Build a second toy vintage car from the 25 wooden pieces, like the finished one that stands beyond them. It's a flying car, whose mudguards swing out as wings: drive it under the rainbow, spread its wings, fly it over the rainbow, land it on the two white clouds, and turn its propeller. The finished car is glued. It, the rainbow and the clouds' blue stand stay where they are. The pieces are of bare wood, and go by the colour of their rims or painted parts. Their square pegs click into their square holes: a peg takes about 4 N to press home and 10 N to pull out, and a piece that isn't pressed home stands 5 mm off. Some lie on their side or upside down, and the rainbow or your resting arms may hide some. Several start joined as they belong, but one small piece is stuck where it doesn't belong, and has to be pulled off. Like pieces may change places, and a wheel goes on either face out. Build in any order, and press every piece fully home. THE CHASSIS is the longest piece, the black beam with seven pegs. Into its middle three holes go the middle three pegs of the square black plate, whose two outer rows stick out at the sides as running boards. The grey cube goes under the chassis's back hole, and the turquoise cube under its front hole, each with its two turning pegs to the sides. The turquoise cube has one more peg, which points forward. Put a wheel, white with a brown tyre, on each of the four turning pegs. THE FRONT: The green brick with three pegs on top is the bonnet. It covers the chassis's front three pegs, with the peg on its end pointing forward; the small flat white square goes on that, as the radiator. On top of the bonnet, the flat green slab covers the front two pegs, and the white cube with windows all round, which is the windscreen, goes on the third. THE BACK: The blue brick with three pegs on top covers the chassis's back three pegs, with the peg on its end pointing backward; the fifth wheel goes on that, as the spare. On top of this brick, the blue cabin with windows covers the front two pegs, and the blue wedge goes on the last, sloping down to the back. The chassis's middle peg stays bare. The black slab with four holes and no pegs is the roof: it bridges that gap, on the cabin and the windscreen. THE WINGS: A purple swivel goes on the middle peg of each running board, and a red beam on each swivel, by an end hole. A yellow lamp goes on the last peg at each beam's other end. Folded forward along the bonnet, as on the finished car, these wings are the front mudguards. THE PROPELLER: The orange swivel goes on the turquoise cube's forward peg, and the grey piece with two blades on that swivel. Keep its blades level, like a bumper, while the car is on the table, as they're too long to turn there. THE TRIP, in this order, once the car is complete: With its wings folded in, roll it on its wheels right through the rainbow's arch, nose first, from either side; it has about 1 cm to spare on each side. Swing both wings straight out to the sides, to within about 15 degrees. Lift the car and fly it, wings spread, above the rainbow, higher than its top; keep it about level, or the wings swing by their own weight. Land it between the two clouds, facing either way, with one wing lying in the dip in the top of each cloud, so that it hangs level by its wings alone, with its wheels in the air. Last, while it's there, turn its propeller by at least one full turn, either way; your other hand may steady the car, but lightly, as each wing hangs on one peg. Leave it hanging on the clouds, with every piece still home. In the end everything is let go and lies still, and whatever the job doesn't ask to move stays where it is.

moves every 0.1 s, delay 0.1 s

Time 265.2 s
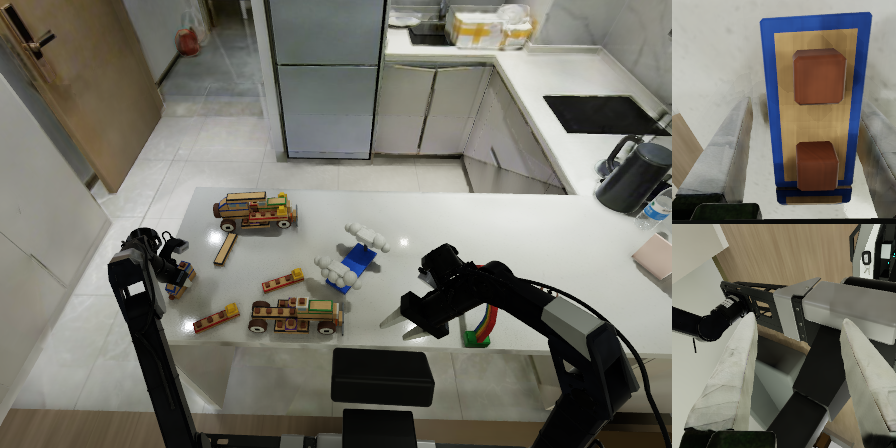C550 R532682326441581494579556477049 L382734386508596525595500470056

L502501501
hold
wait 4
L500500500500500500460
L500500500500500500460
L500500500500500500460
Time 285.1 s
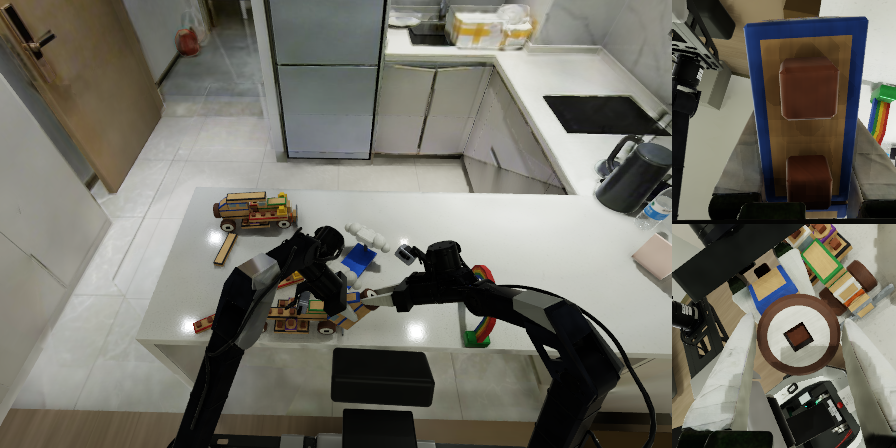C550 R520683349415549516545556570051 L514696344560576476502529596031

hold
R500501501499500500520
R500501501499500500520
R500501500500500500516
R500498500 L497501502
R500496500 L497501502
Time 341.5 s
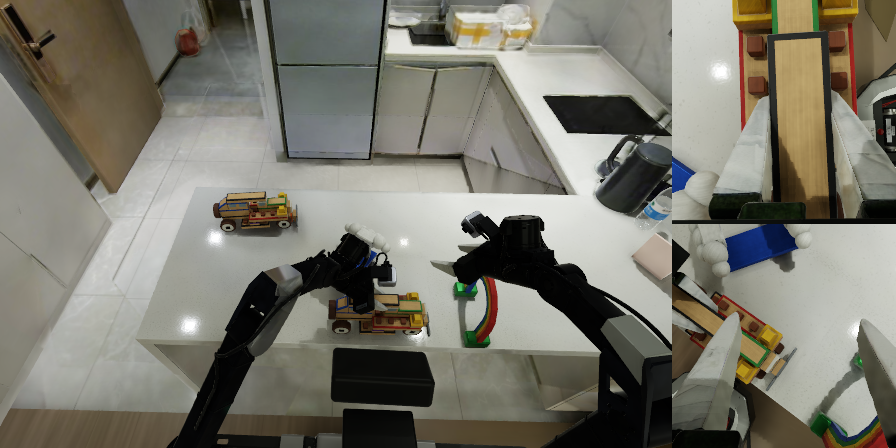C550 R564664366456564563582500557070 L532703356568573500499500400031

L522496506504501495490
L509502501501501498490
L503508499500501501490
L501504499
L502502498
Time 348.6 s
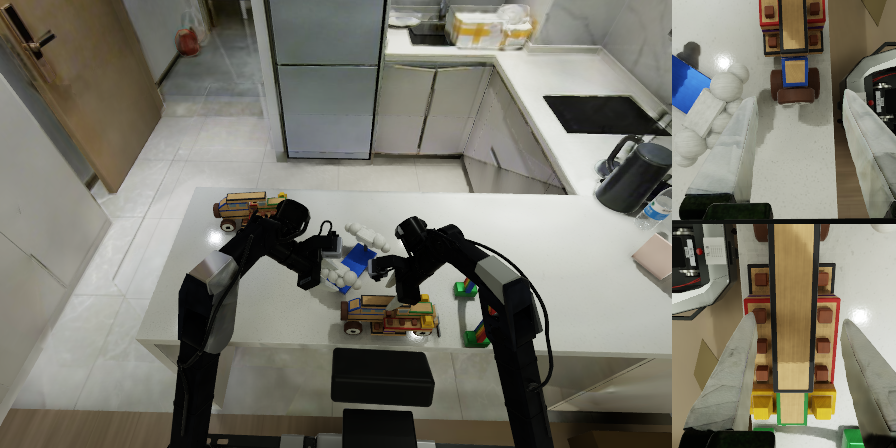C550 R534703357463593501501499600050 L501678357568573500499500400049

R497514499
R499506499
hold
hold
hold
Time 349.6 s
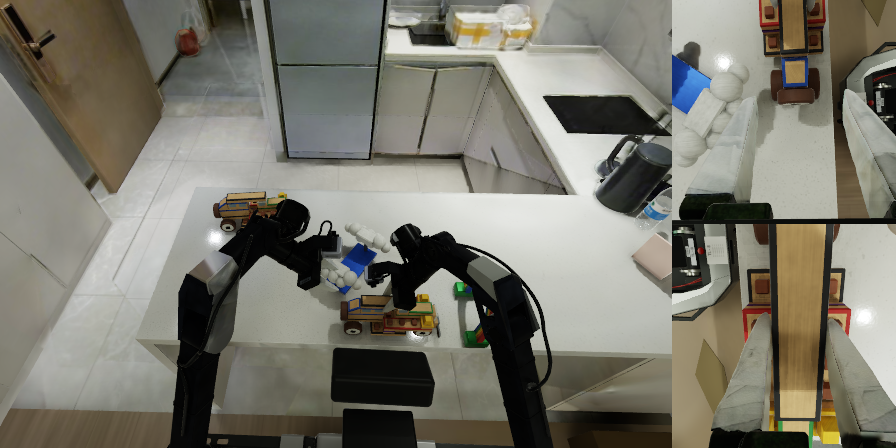C550 R533708357463593500501500600031 L501678357568573500499500400049

R500500500500500500469
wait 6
R499496501501500501490
R497492502502500502490
R505479503502499502490
R512465503503497502490
R526469512503497503490
R537480522504498503490
R533492524503503502490
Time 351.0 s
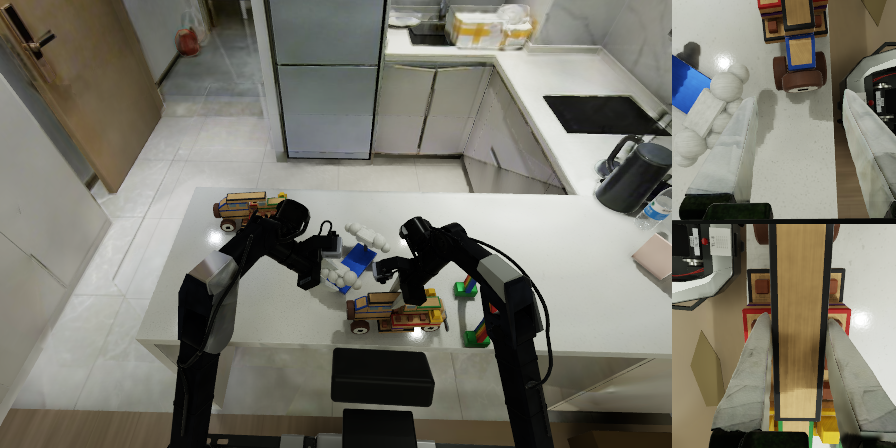C550 R539701358463593498494500600031 L501678357568573500499500400049

R520498521502506501490
R505496512502503502490
R500493506
R499491503
R499490503
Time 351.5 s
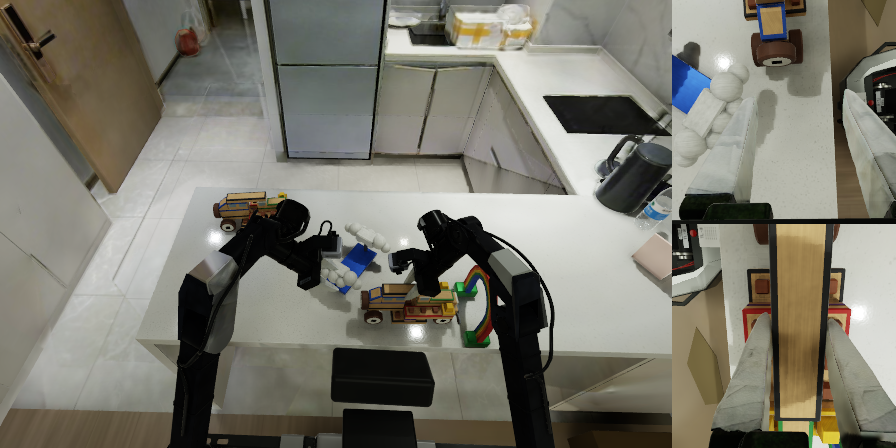C550 R547703363463593500498500600031 L501678357568573500499500400049

R499490503
R499491503
R499492502
R499491502
R499491502
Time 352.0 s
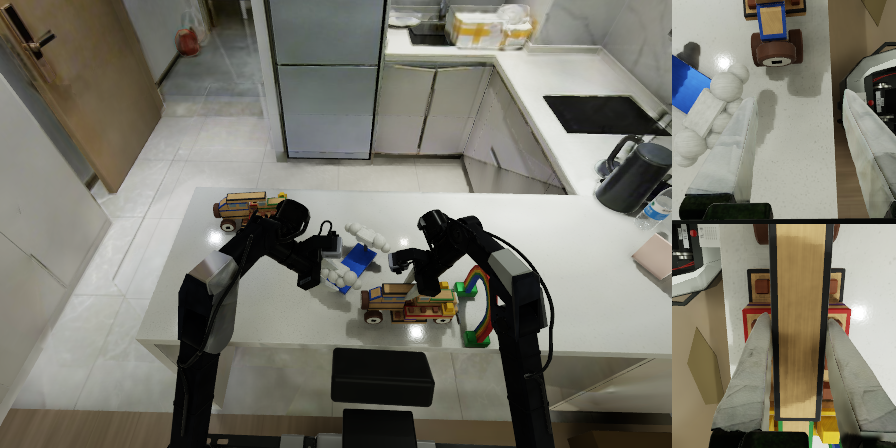C550 R547703363463593500498500600031 L501678357568573500499501400049

R499491503
R500491503
R498495503503500502507
R496500504503500502500
R497503503503500502500
R499503502502500502500
R501504500500500501500
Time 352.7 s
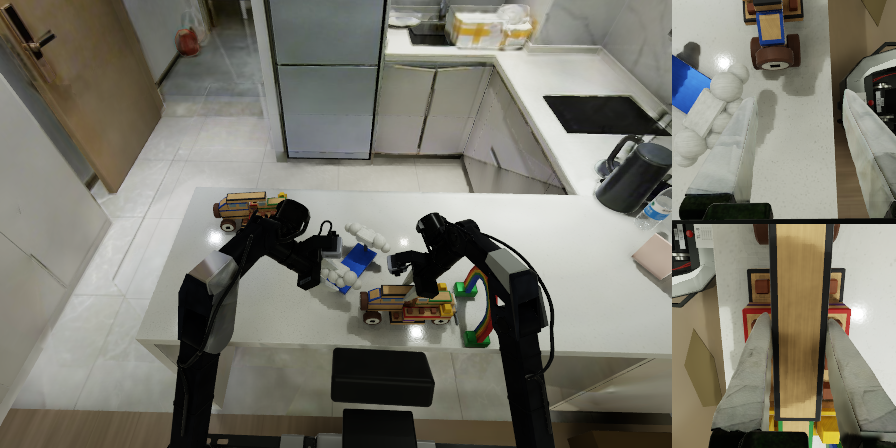C550 R546706364463593500498499600031 L501678357568573500499500400049

R502504499499501500500
R509502500
R516501501
R523501502
R526501502
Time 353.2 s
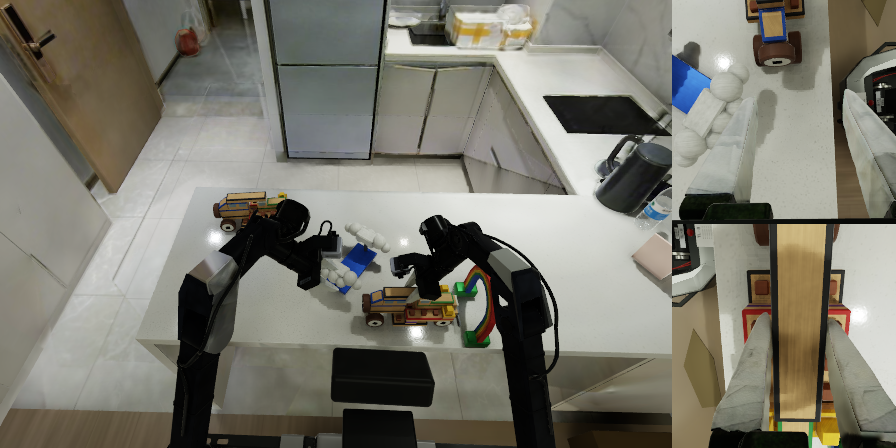C550 R548708364462593500498499600031 L501678357568573500499500400049

R525501501
R525501501
R524501501
R524501501
R524501501
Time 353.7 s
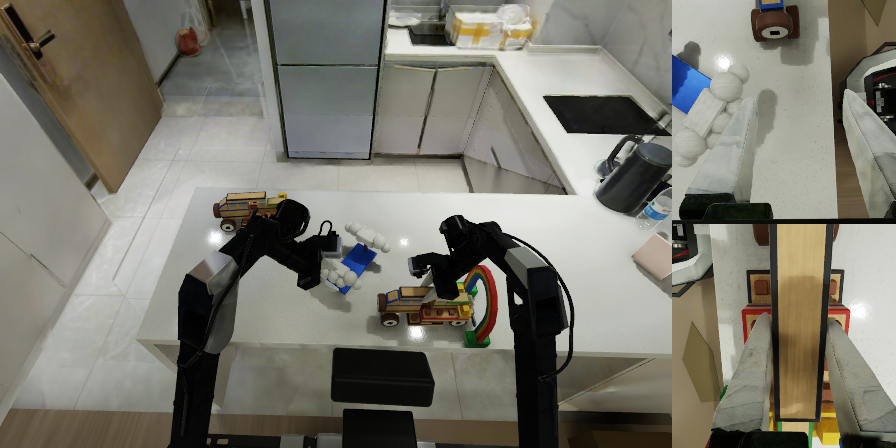C550 R560708364462593500498499600031 L501678357568573500499500400049

R524501501
R524501501
R524501501
R524501501
R523501501
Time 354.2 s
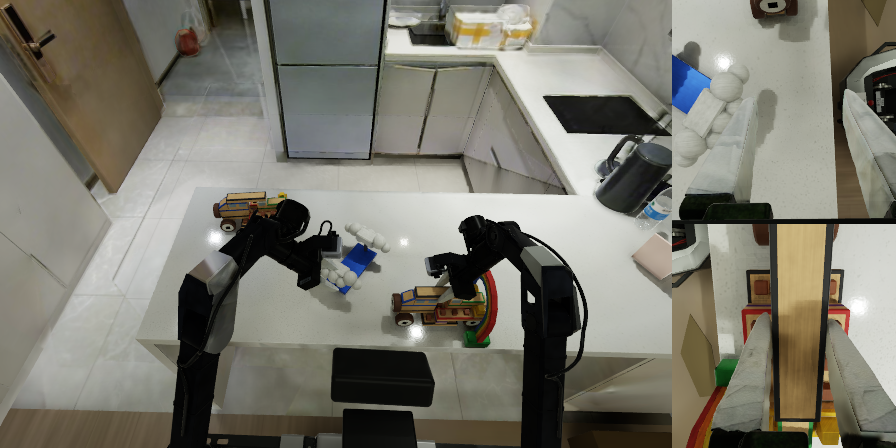C550 R569708364463593500498499600031 L501678357568573500499500400049

R520501501
R518500501
R511501500
R506501499
R502501499
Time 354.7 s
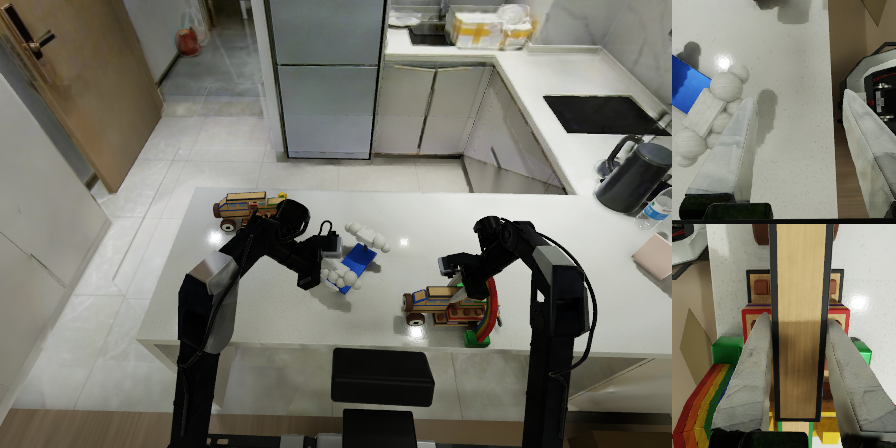C550 R577708364463593500498499600031 L501678357568573500499500400049

R502500500
R502500500
R502500500
R502501499
R502501499
R502501499
R502500500
R502500500
R502501500
R502501499
R502501499
R502500500
R502500500
R502500500
R502501499
R502501499
R502501500
R502500500
R502501500
R502501499
R502501499
R502500500
R502500500500500499518
R502501499500500499518
R501500499500500500511
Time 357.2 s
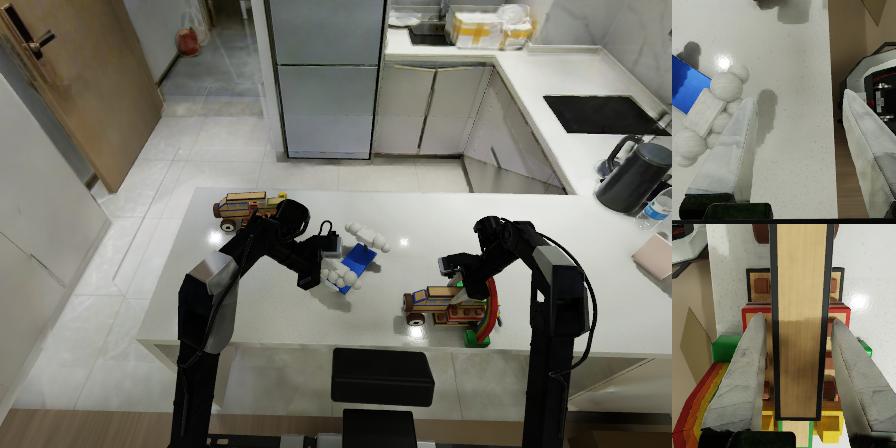C550 R577708364464593500498499600042 L501678357568573500499500400049

hold
hold
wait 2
R505487501
R510475501
R511463509501510504500
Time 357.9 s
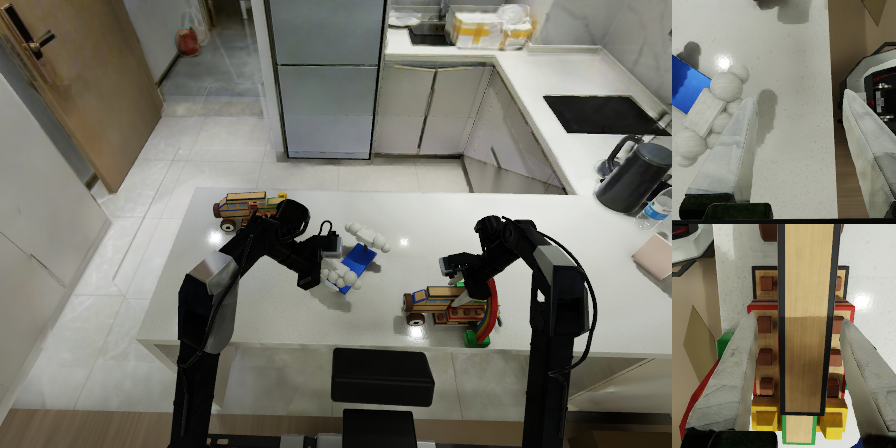C550 R578707364464593499497500600048 L501678357568573500499500400049

R509458515500520508500
R509462520500528511500
R510467523499534512500
R514471522497535510500
R516472521497535509500
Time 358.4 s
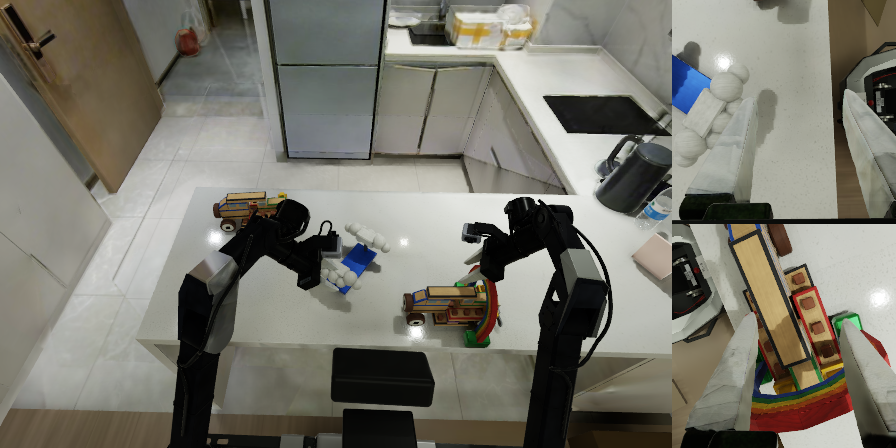C550 R582689370453587513536506593048 L501678357568573500499500400049

R519475519495536509500
R521479516494535509500
R523485515493535508500
R523490512491535507500
R522496509489534506500
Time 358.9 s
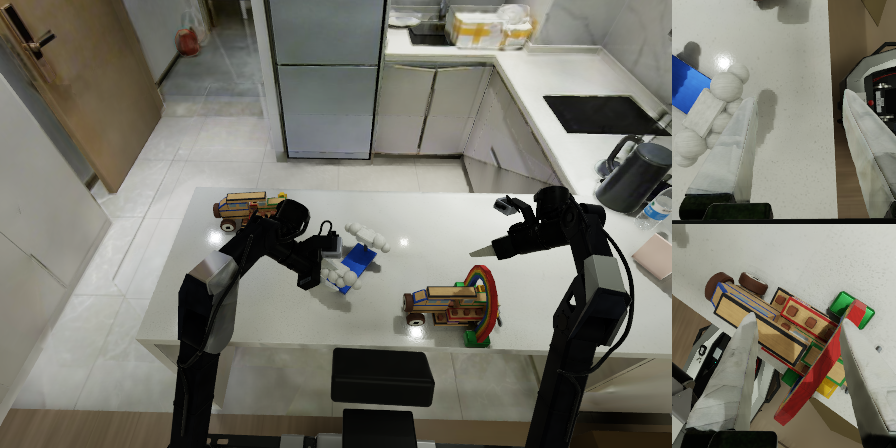C550 R592678379455582536585527544048 L501678357568573500499500400049

R522500507488534506500
R522505506488534506500
R521508504488534506500
R519513500486534505500
R518517498485533505500
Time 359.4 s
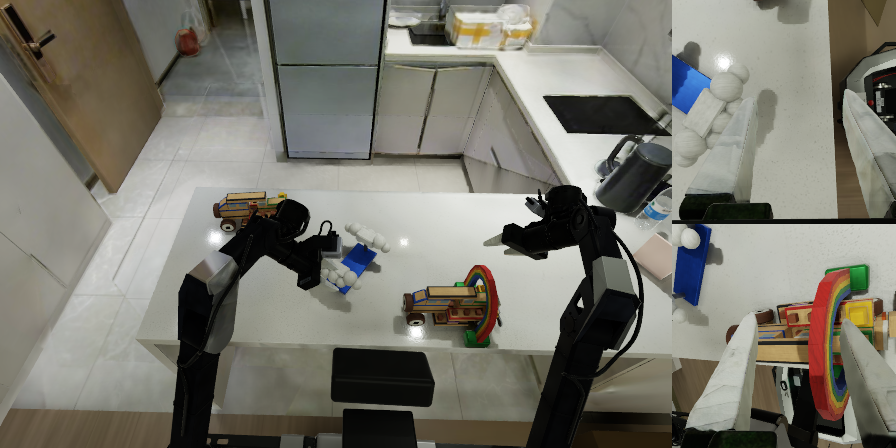C550 R602680381469586541588542477048 L501678357568573500499500400049

R516522495485533504500
R515527493484534503500
R511531488483532502500
R509532486483531501500
R505534482482529499500
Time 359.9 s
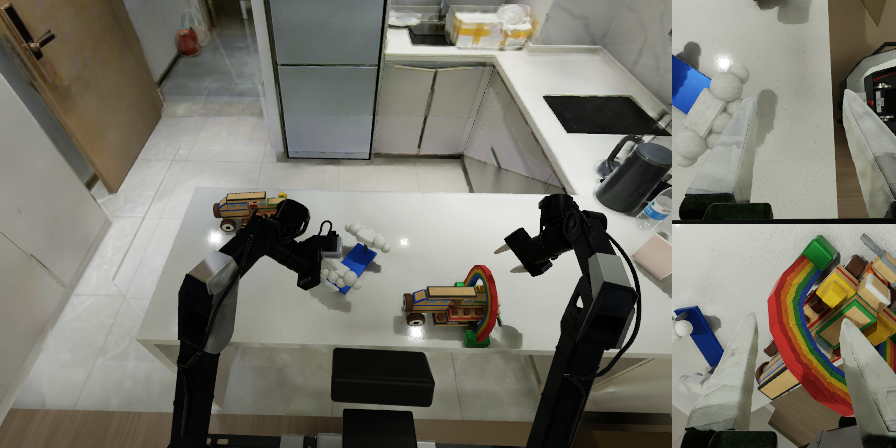C550 R610691378486594530551533421048 L501678357568573500499500400049

R504536480482527498500
R501534478483523497500
R501531477484521496500
R499524480488515496500
R498518484491510497500
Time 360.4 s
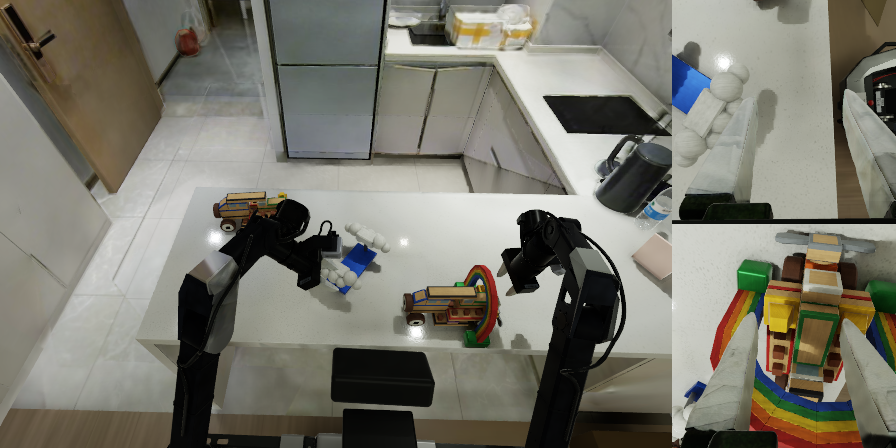C550 R613705369497600509511509401048 L501678357568573500499500400049

R498510491495505499500
R499504497
hold
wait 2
R501514500
R503527499499500499500
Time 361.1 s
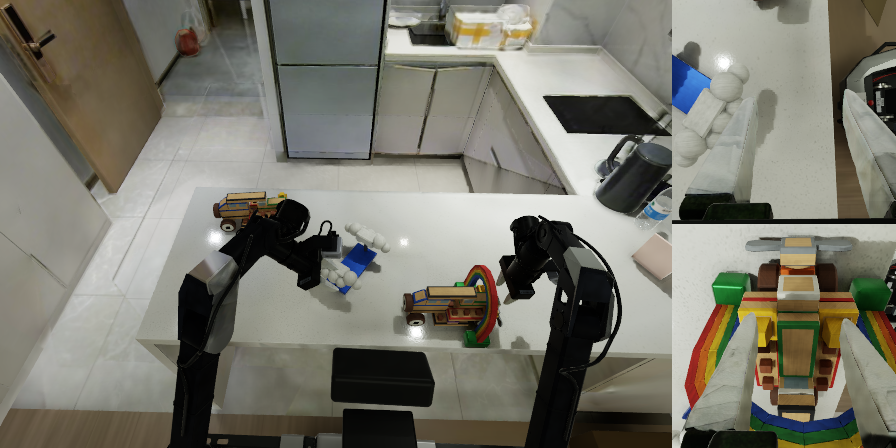C550 R612709365500600502502502400048 L501678357568573500499500400049

R503530497
R501527497
R501515498
R501506499
hold
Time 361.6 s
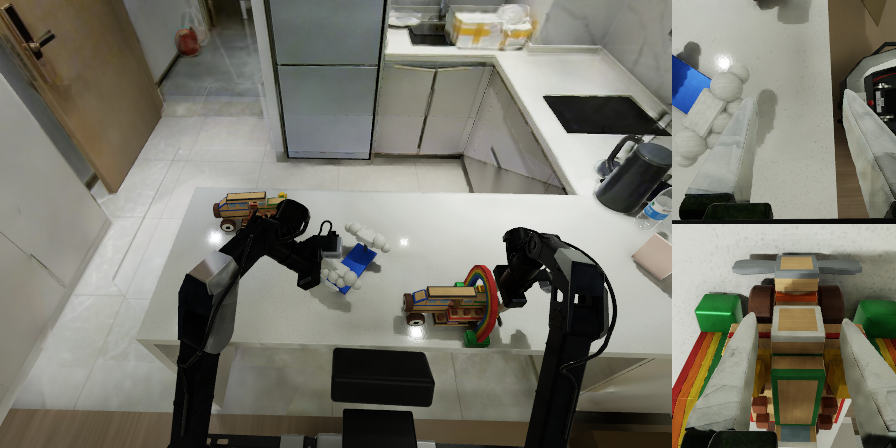C550 R612720365500600500502500400048 L501678357568573500499500400049

hold
hold
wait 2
R501499500500500500460
R501500500500500500460
R501500500500500500465
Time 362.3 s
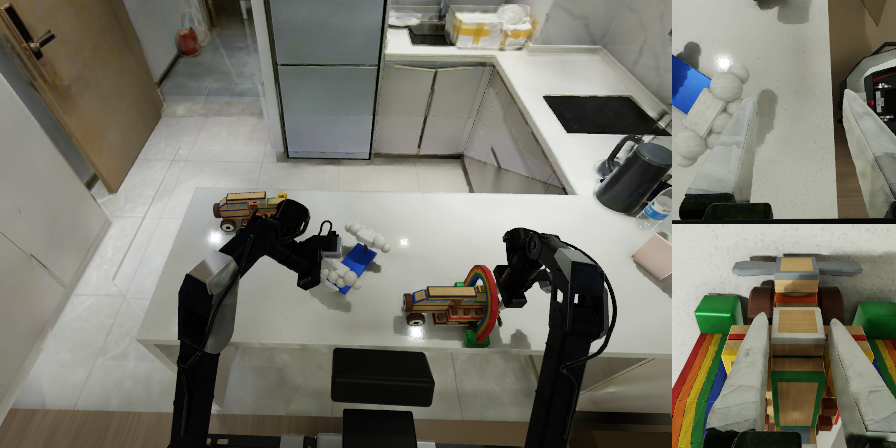C550 R612720365500600500503500400035 L501678357568573500499500400049

R500500499500500500470
R500500499500500500470
R500500500500500500470
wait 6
R508501500500500500507
R515501500
R521501499
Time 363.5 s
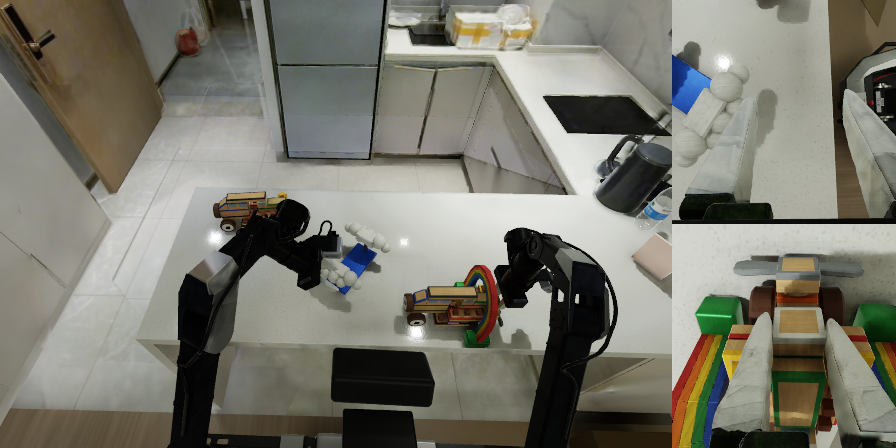C550 R614720365500600501503501400030 L501678357568573500499500400049

R522501499
R522500499
R522500498
R521500498
R520500499
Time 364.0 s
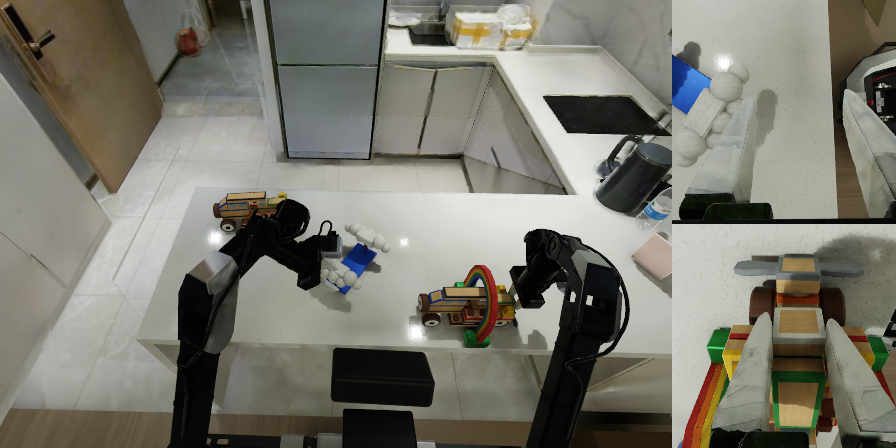C550 R624720365501600501503501400031 L501678357568573500499500400049

R519500499
R518500500
R516500500
R515500500
R514500500
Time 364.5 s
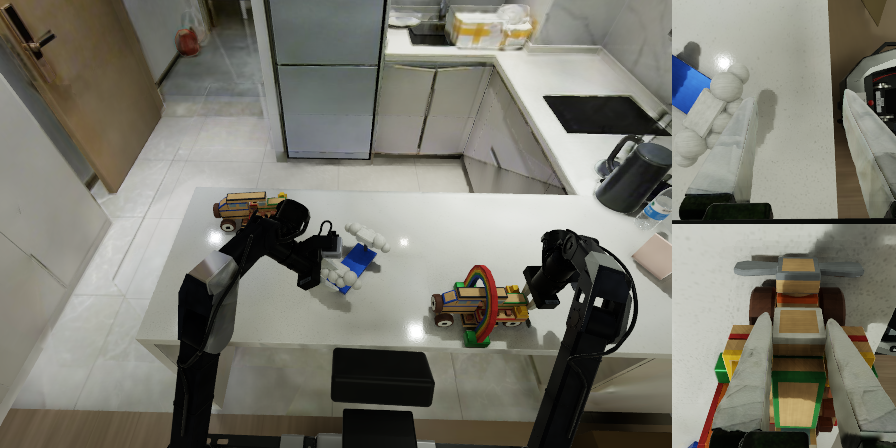C550 R633720365501600501503501400031 L501678357568573500499500400049

R514500500
R513500499
R513500500
R512500500
R512499500
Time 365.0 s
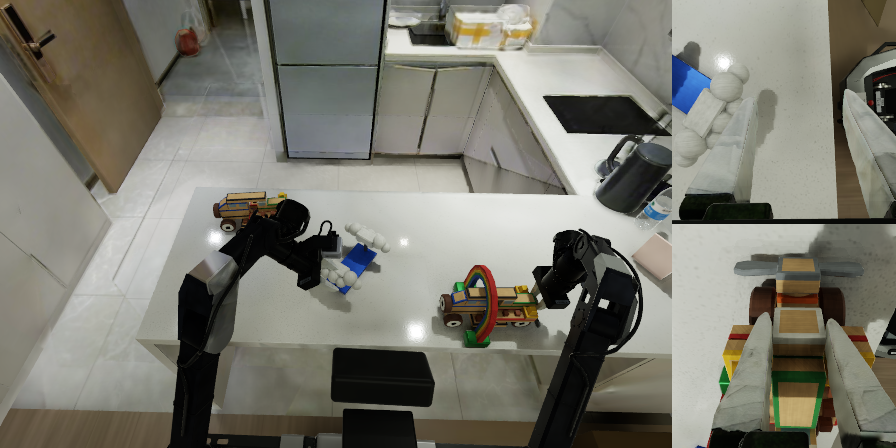C550 R639720365501600501503501400031 L501678357568573500499500400049

R511499500
R510499500
R508499500
R508500500
R505500500
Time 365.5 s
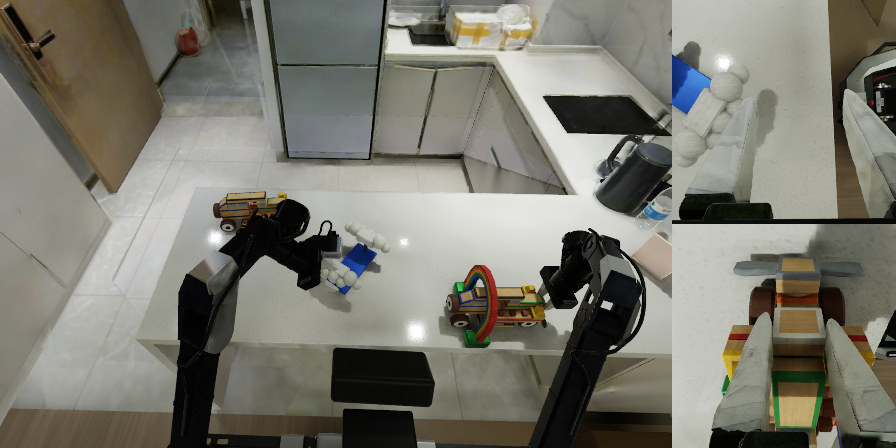C550 R644720365501600500503500400031 L501678357568573500499500400049

R502499499
hold
hold
R500500500500500500519
R500500500500500500519
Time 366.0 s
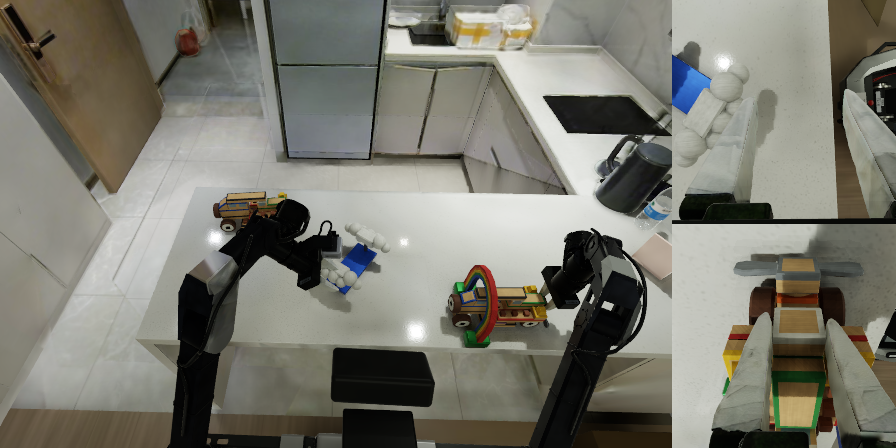C550 R645720365501600501503501400034 L501678357568573500499500400049

R500500500500500500511
hold
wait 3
R500490500
R500480500
R500471499501498498500
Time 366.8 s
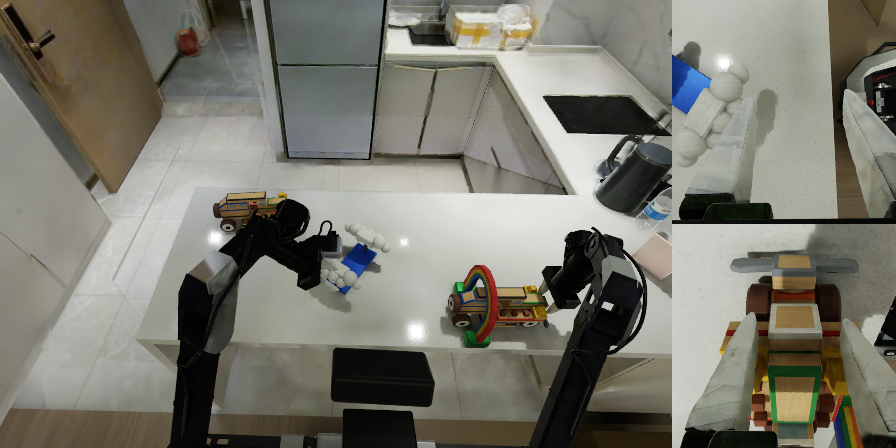C550 R645718364500600500503500400049 L501678357568573500499500400049

R499467496502495497500
R488459494504492495500
R479450493507490493500
R456457501508494494500
R440470510507500496500
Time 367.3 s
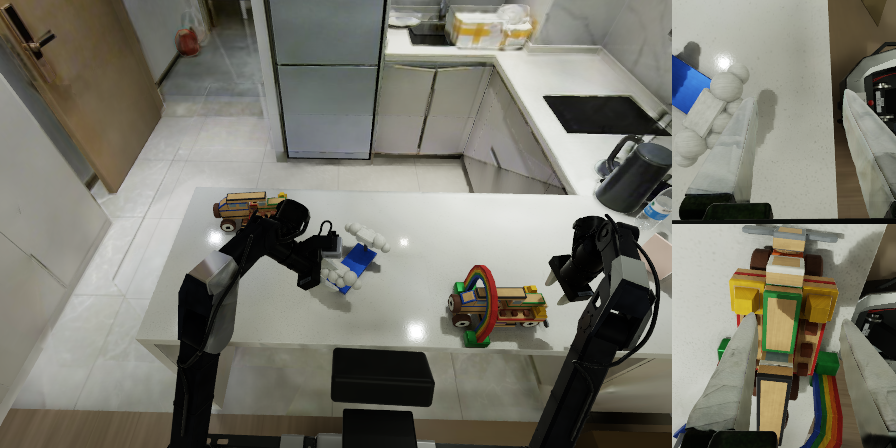C550 R640699362509599506512505401049 L501678357568573500499500400049

R438492509500502497500
R445506504496505497500
R460511498494505496500
R471511495494504496500
R484507497496502498500
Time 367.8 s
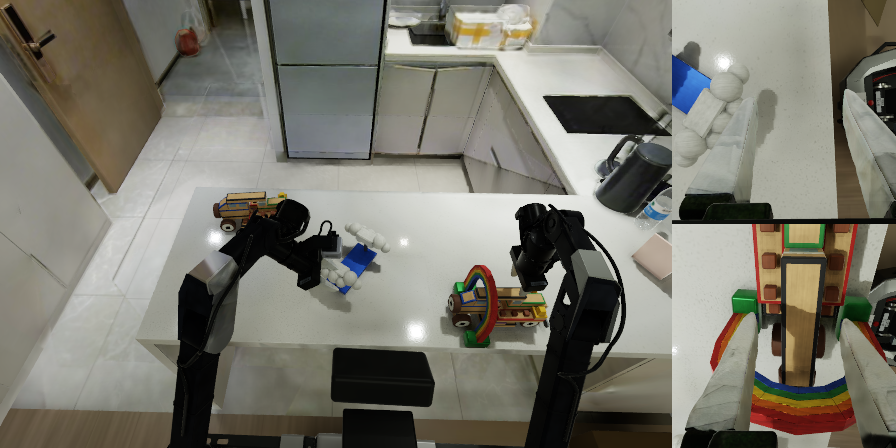C550 R616697365516599504502504400049 L501678357568573500499500400049

R494503499
hold
hold
hold
R502512500
R504524500499499499500
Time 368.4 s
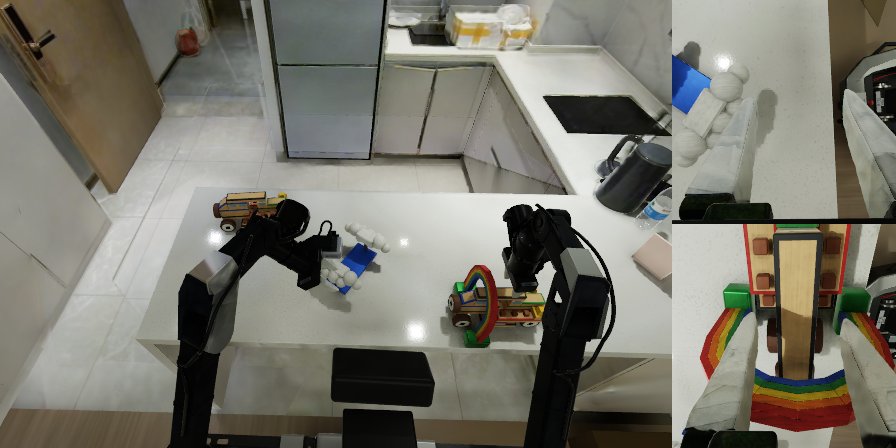C550 R613698364517599502502502400049 L501678357568573500499500400049

R505528498
R504525498
R502514499
R501505499
hold
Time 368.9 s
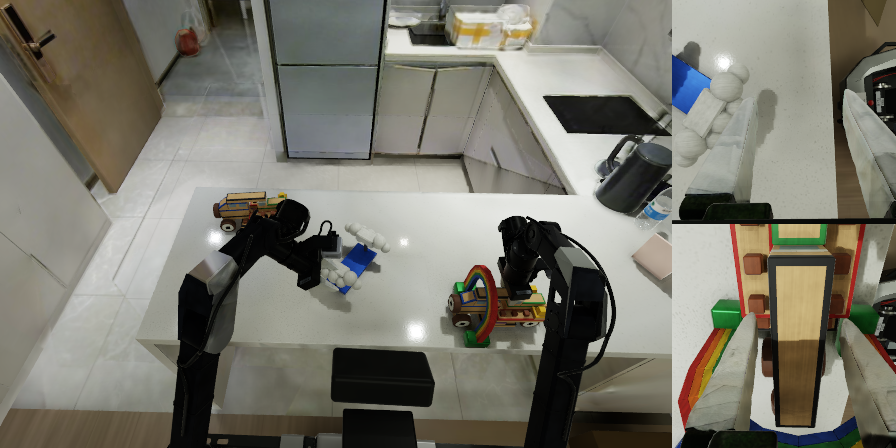C550 R615708364518598500502500400049 L501678357568573500499500400049

hold
hold
R500499500501500500460
R500499500501500500460
R500499500500500500465
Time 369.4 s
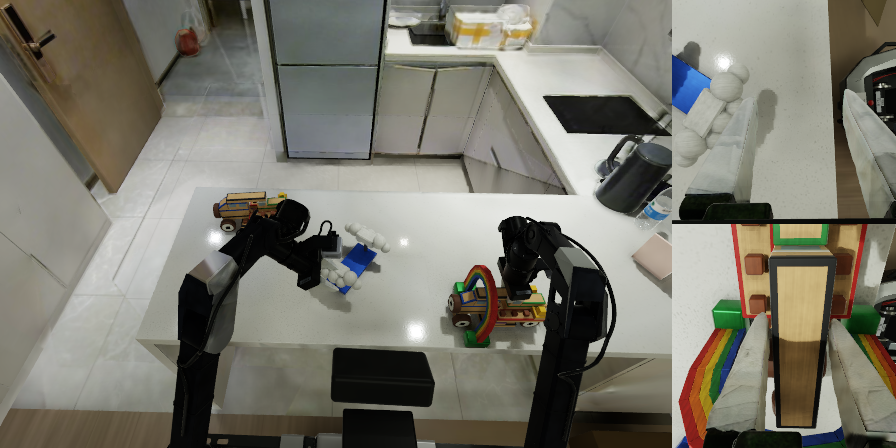C550 R615708364518598501502500400034 L501678357568573500499500400049

R500500500500500500470
R500500500500500500470
R500500500500500500470
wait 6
R507500500500500500507
R514501500
R520501500
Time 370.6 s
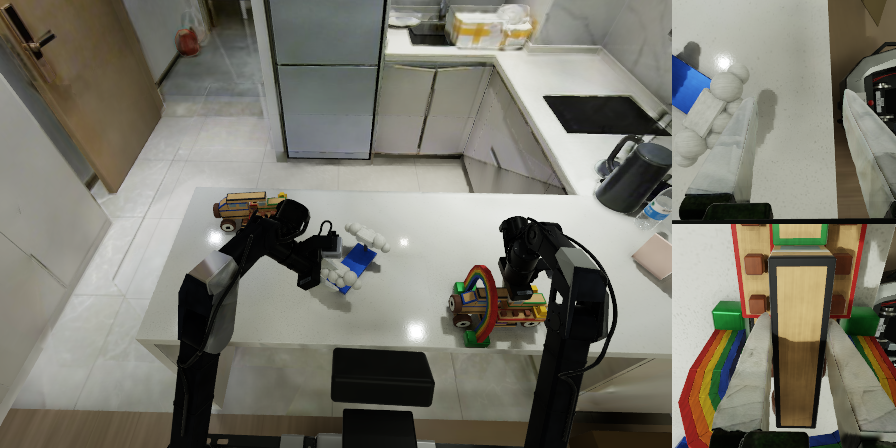C550 R616708364518598501503500400031 L501678357568573500499500400049

R521501501
R521500501
R521500501
R521500501
R521500501
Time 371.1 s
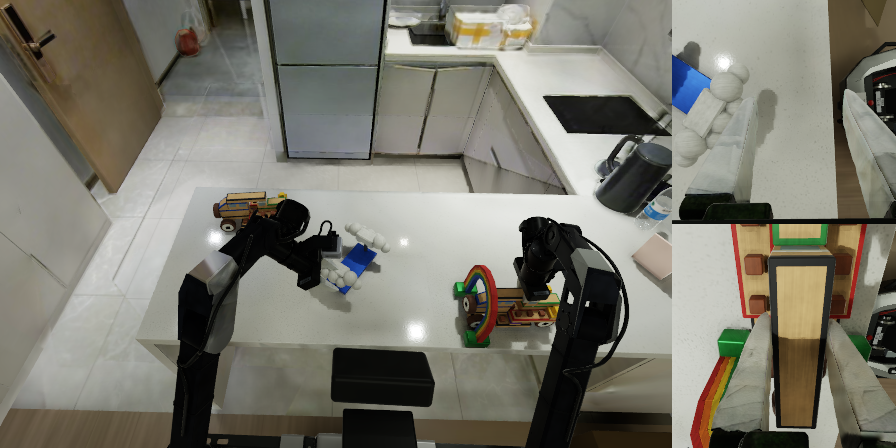C550 R626708364518598501503500400031 L501678357568573500499500400049

R521500501
R521499501
R520499501
R518499501
R516500501
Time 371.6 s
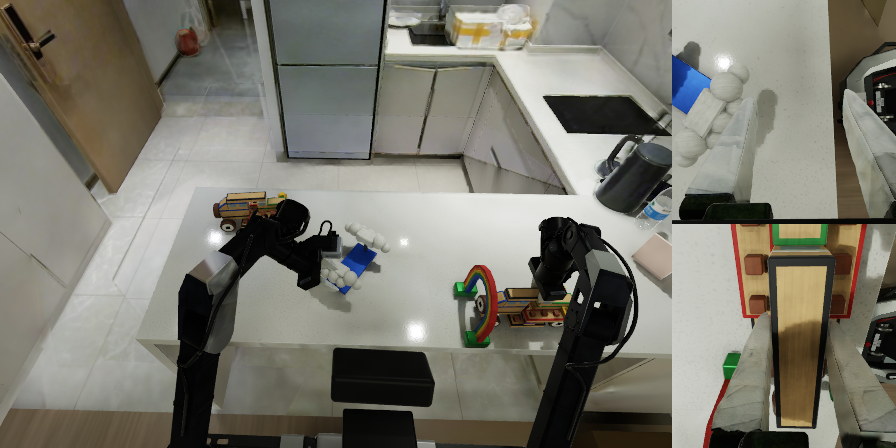C550 R636708365518598501503500400031 L501678357568573500499500400049

R515500501
R513500501
R511500500
R506500500
R502500500
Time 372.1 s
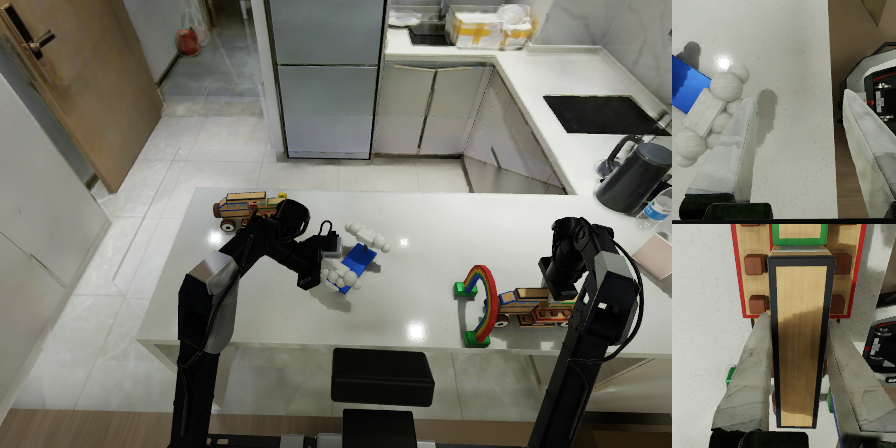C550 R642708365518598501503500400031 L501678357568573500499500400049

hold
hold
R501496501501500499490
R502492502502500499490
R504483496503499499490
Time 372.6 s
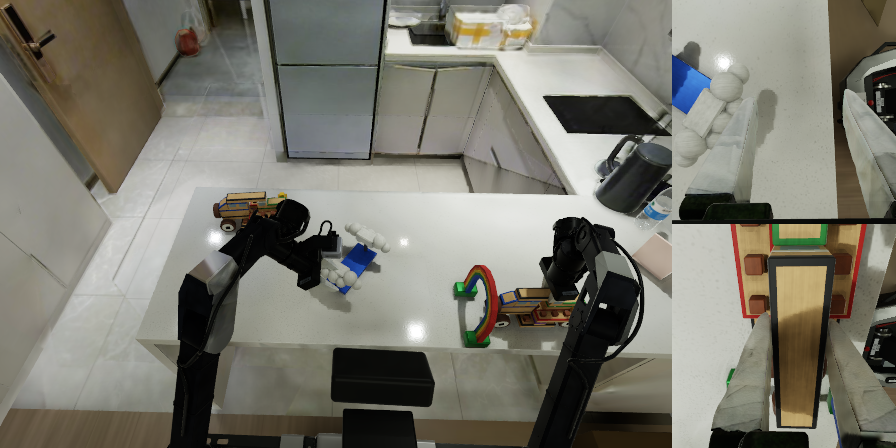C550 R642708365518598501503500400031 L501678357568573500499500400049

R506473490503498498490
R505476482504502498490
R502485478504505498490
R499501485502503499490
R497510494
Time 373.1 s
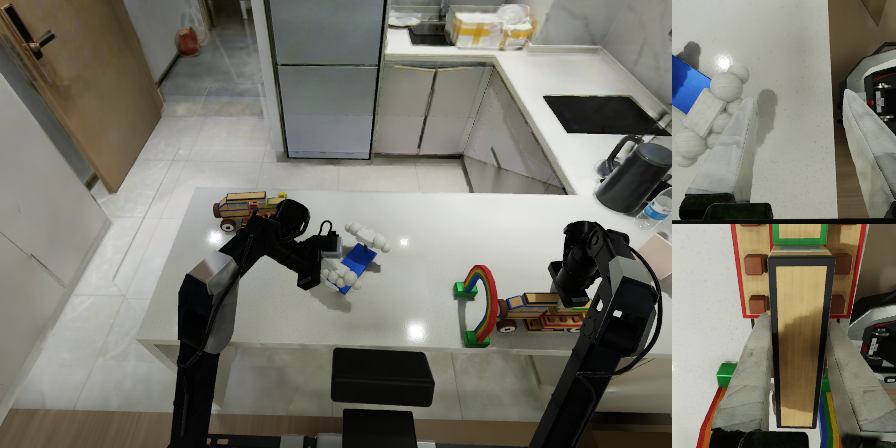C550 R643704357519598502501501400031 L501678357568573500499500400049

R498511500501501500490
R498508499499501500490
R499502500
hold
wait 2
R499500501501500500519
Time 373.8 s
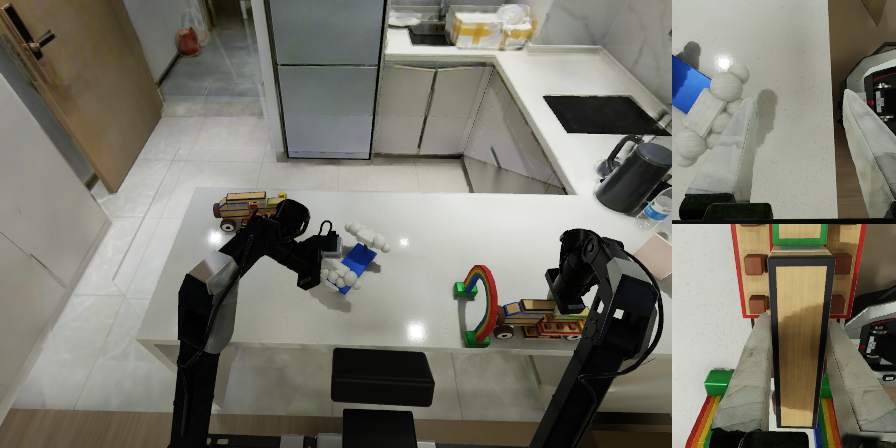C550 R642708356518598500500500400031 L501678357568573500499500400049

R499500501501500500519
R499500501500500500512
hold
hold
hold
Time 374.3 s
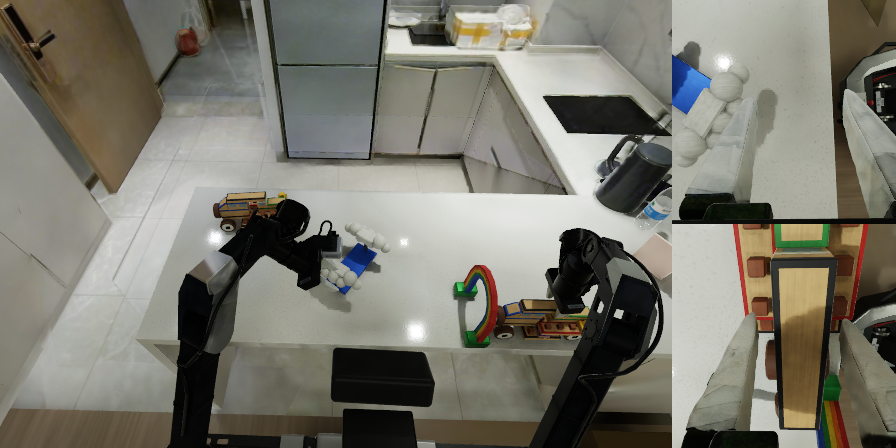C550 R643708356519598501499501400048 L501678357568573500499500400049

hold
R496486499
R494472499
R496469502499488501500
R497473505497476501500
R500486505495470502500
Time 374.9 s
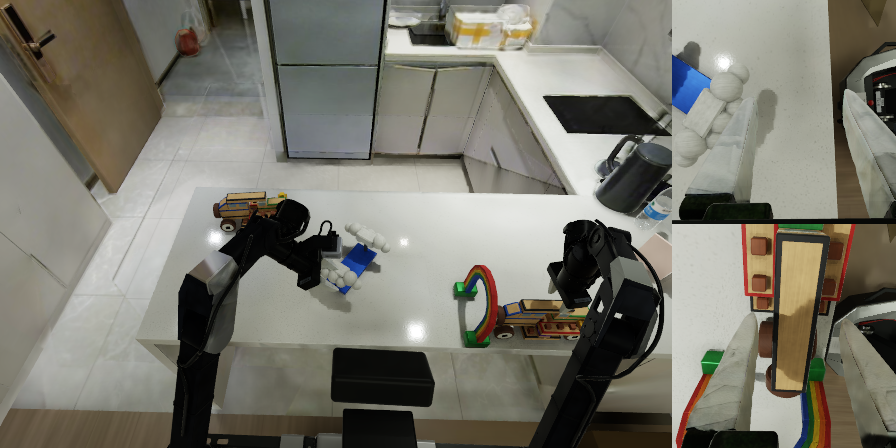C550 R641699356518598500512498401048 L501678357568573500499500400049

R501497504494466502500
R501501502494466502500
R502500501494467502500
R503499500495468502500
R503499499495468502500
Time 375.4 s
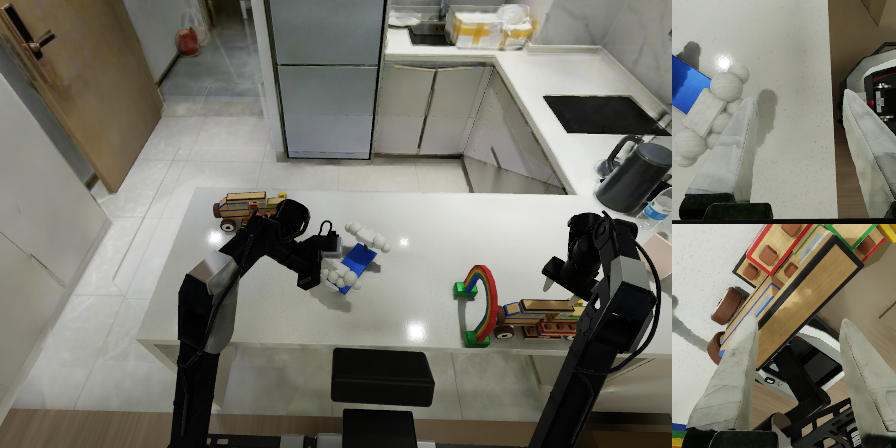C550 R640697357515599500570489429048 L501678357568573500499500400049

R502499498495467502500
R502499498495467502500
R502500498495467502500
R502500498496467502500
R502500498496466502500
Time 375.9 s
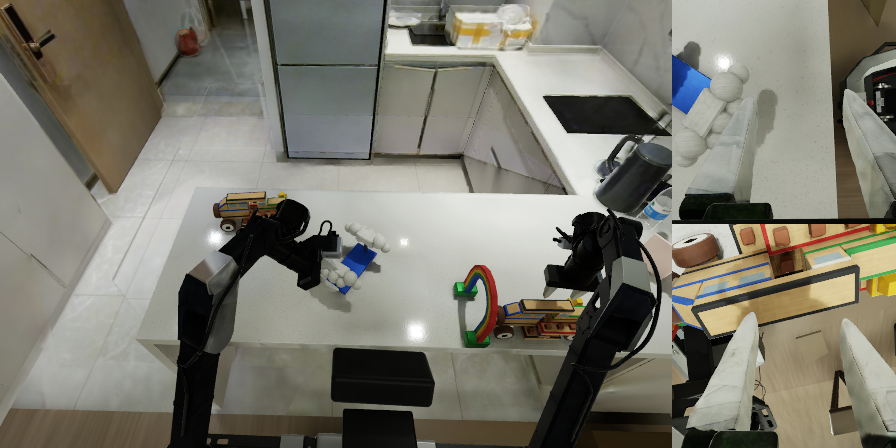C550 R640696357513599500598487487048 L501678357568573500499500400049

R502500497496465502500
R502501497496465503500
R502502497496465503500
R503503498497466503500
R502503498497466503500
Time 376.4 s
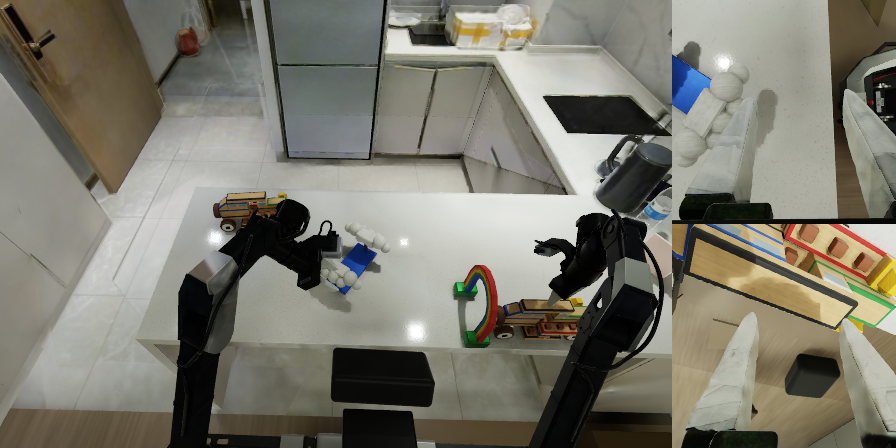C550 R640696356509600500584492553048 L501678357568573500499500400049

R503504499497467503500
R502505499498467503500
R503506500498469503500
R503506499499470503500
R502506500499473503500
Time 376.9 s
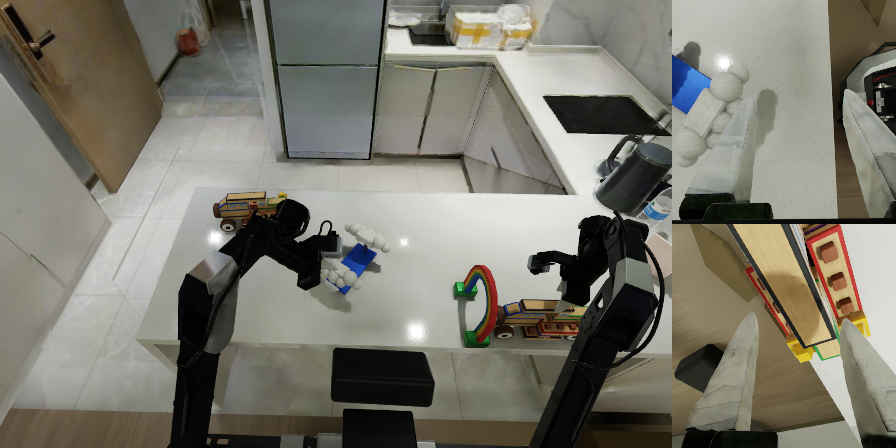C550 R641698356505600500542498591048 L501678357568573500499500400049

R502506500499476503500
R502505501500482503500
R503505500500487502500
R503503499500493501500
R502501500
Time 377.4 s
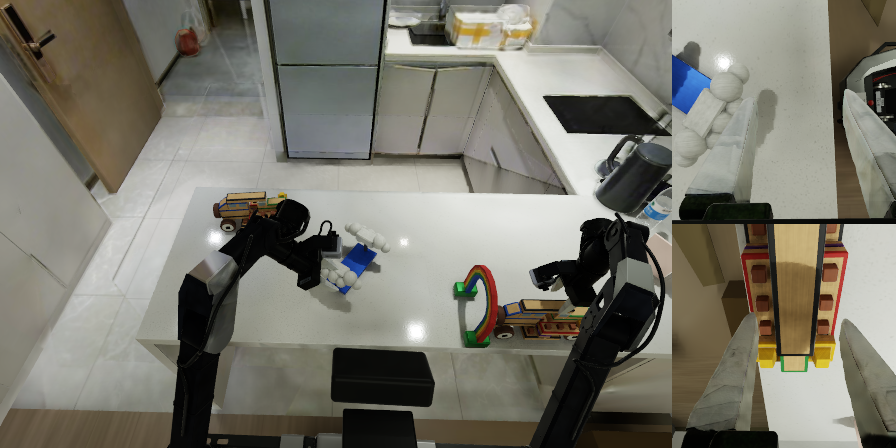C550 R641700356501600501501499600048 L501678357568573500499500400049

hold
hold
hold
hold
hold
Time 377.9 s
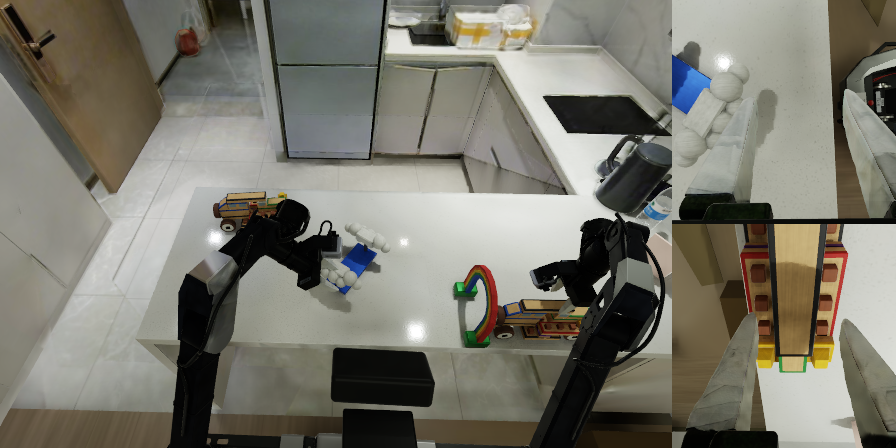C550 R641700356500600501500499600048 L501678357568573500499500400049

hold
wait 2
R498512499
R497524498499500501500
R496528496
R497526498
